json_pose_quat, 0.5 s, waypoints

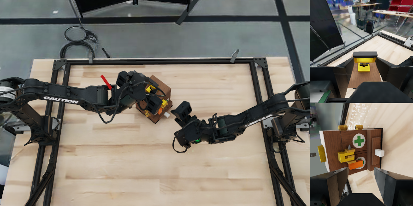R 59 -54 103, 60 63 -50, -35 -35 -87, 44. L 142 41 199, 65 -58 -49, -67 -75 0, 52. Camera -309 19 1022, 42 1 -91, -1 -100 -1
{"right": {"position": [0.059, -0.054, 0.103], "rotation": [0.467, -0.802, 0.327, -0.181], "gripper": 0.044}, "left": {"position": [0.142, 0.041, 0.199], "rotation": [0.180, 0.808, -0.308, 0.469], "gripper": 0.052}}

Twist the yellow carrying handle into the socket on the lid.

{"right": {"rotation": [0.466, -0.802, 0.326, -0.181]}, "left": {"position": [0.143, 0.042, 0.192], "rotation": [0.180, 0.810, -0.308, 0.465], "gripper": 0.011}}
